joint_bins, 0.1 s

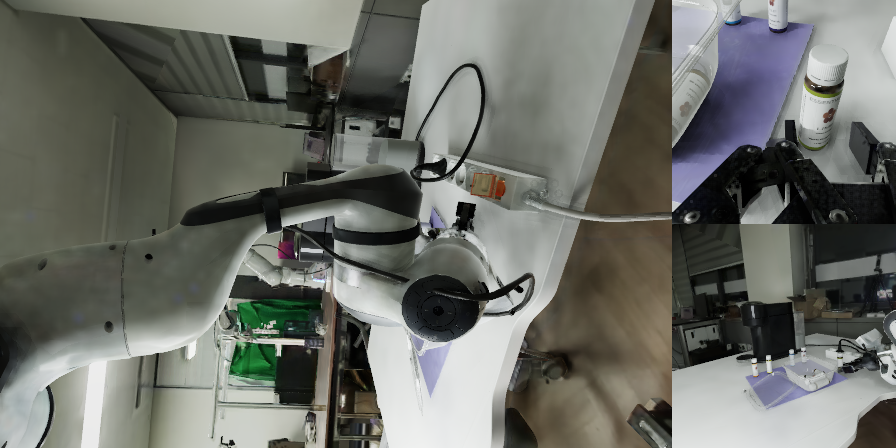R joints -45 48 15 -119 129 134 3, 596 -188 14, 87 20 -45, 22 -97 0, 45. Camera 26 -475 310, 89 45 -10, -6 -11 -99

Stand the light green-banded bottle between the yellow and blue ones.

128 128 128 128 128 128 128 129
